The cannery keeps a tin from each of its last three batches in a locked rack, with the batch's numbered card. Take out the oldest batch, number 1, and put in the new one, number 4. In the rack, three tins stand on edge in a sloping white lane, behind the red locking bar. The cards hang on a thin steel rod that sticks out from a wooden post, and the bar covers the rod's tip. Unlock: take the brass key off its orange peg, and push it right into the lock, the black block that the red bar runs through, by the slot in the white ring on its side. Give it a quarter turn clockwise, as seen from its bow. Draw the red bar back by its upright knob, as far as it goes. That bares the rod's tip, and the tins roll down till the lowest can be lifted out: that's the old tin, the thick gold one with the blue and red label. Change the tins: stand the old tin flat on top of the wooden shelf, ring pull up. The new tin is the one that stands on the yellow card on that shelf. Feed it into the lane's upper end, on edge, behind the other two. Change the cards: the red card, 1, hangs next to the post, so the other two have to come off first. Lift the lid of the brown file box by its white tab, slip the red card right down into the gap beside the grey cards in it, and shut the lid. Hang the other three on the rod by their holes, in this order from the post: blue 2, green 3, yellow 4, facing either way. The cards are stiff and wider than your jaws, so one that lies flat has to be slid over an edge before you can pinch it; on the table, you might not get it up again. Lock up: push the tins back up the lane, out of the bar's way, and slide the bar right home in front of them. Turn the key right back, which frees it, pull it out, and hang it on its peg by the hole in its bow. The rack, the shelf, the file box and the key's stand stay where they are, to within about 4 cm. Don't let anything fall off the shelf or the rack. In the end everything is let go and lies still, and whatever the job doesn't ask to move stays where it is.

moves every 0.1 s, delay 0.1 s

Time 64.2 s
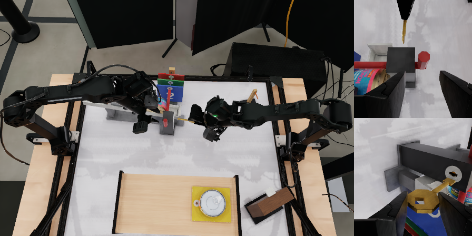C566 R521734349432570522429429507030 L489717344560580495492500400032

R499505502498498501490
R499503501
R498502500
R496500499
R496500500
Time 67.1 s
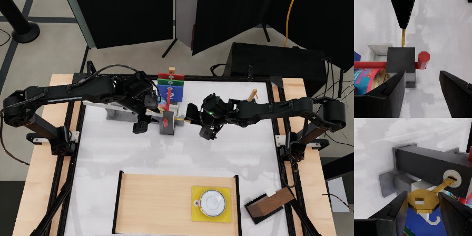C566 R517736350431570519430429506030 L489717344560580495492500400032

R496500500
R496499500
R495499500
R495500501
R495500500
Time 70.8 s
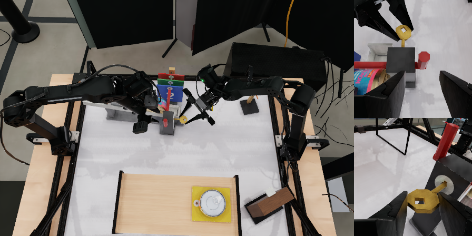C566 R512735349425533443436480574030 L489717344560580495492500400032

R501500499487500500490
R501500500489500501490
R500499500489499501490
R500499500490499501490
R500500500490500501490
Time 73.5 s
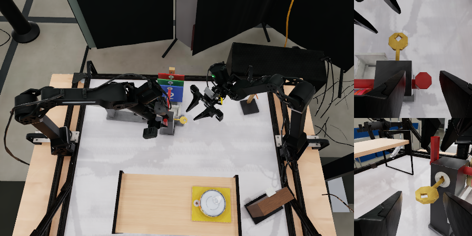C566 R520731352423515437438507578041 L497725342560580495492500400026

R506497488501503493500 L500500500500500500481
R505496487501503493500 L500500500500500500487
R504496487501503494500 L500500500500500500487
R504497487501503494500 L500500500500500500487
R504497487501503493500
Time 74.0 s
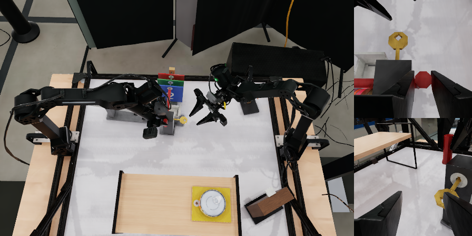C566 R522729346423525442442511581041 L497725342560580495492500400014

R504497487501503493500
R504497487501503493500 L500500494
R503496486501503494500 L499500489
R503496486501503494500 L499499486
R503497486501503493500 L499500486
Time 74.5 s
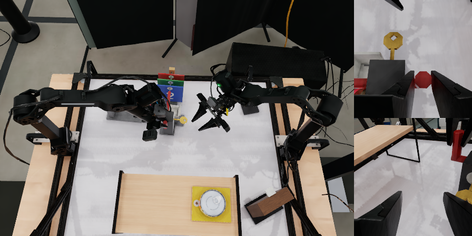C566 R524727339423535446448516584041 L497725340560580495492500400014

R503497487501503493500 L499500486
R503496487501503493500 L499500486
R503496487501502494500 L499500487
R503497486501502494500 L499500487
R504497486501503494500 L499500487
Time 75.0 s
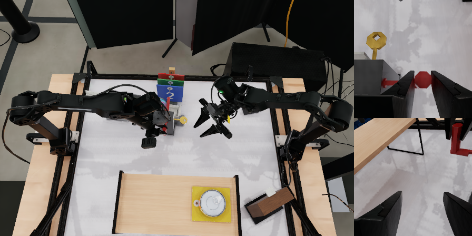C566 R525725332426545450454520586041 L496725333560580496493500400014

R504497486501503494500 L499500486
R504496487502503494500 L499500486
R503497488502503494500 L499500487
R503497488501503494505 L499500487
R503497487501503494505 L499500487
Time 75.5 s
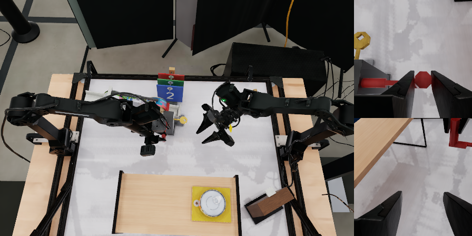C566 R527723326429554455460522589042 L496725326560580496493500400014

R503496486501503494500 L499500487499500500490
R504496486501503494500 L499500487
R504497487501502494500 L499500487
R504496488502502494500 L499500487
R503496487502503495500 L499499488
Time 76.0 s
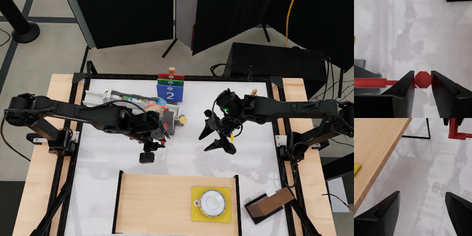C566 R529722319433562459467524591046 L495725320560580496493500400014

R504497487502503495500 L500500493
R504497487501503495500 L501500497
R504496487501503494500
R504496487501503495500
R505497487502503495500
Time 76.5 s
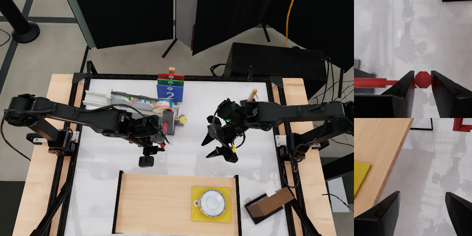C566 R531720312438570465473523593046 L495725318560580496493500400014

R505498487502503494500
R504497487502503495500
R504497487501503495500
R505498488502503495500
R505497487502503495500
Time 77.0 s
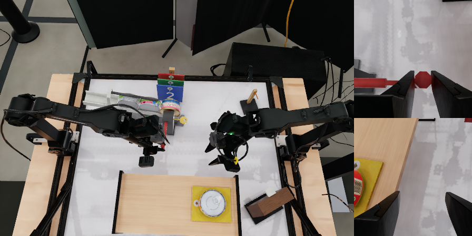C566 R533718306442576470480522595046 L495725318560580496493500400014

R505497486502503495500
R505497487502503495500
R505497488502503496500
R505498487502503496500
R505498487502503496500
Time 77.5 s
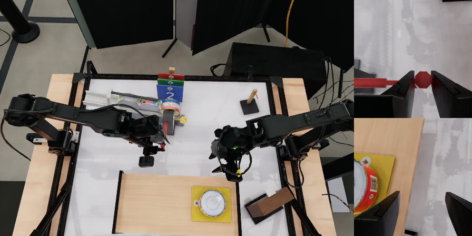C566 R536717299447582476486520597046 L495725318560580496493500400014

R505497487502503496500
R505498488502503496505
R506498488502503496505
R506498486502503496500
R505498487502503496500
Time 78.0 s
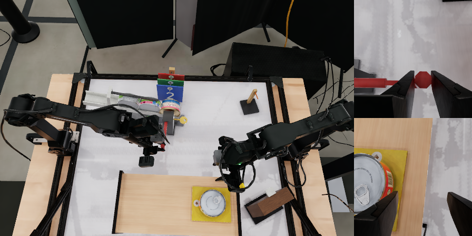C566 R539715293452586481492517598050 L495725318560580496493500400014

R505498488503503496500
R505498488503503496500
R506497487502503496500
R506498487502503496500
R505498487502503497500
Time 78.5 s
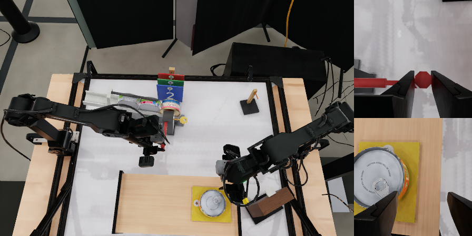C566 R542714286457590488498513599050 L495725318560580496493500400014

R505498487502503497500
R506497486502503497500
R506497487502503497500
R505498488502503497505
R505499489502503498505
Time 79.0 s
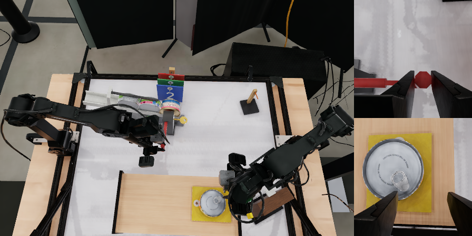C566 R544713280461592493504509600051 L495725318560580496493500400014

R504499490502502498500
R504498491502502498500
R504498492502502498500
R503499494
R502500494501501499500
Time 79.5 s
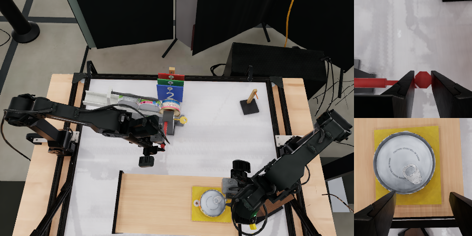C566 R547712275464593498508505600054 L495725318560580496493500400014

R502499494501501499500
R502499494501501499500
R502499495501502499500
R503500495
R502499495501501499500
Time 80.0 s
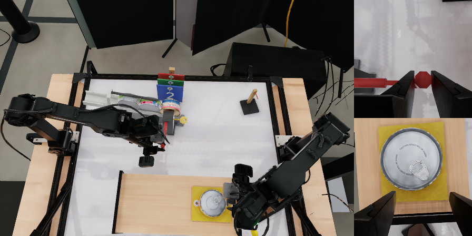C566 R548712272466594500511503599054 L495725318560580496493500400014

R502499496
R502499496501501499500
R502500495
R502500495501501499500
R501500496
